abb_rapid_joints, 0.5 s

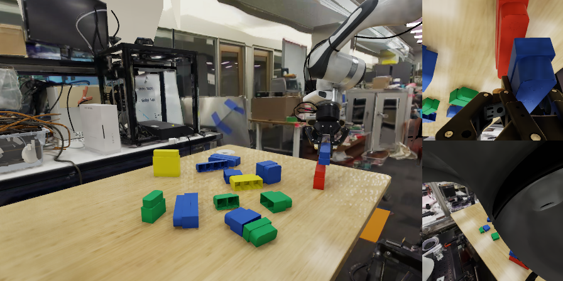R joints -55 54 27 -88 -4 106 -147, 493 -241 105, -29 51 -81, -89 -45 3, 31. Camera 106 499 316, 79 -58 -21, -59 -81 -1
MoveAbsJ [-54.6,53.6,27.0,-88.4,-4.2,105.9,-146.8], vmax, fine, tool0;
g_MoveTo 31.4;

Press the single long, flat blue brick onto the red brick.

MoveAbsJ [-55.2,59.0,28.6,-83.0,-4.8,103.6,-147.7], vmax, fine, tool0;
g_MoveTo 0.0;
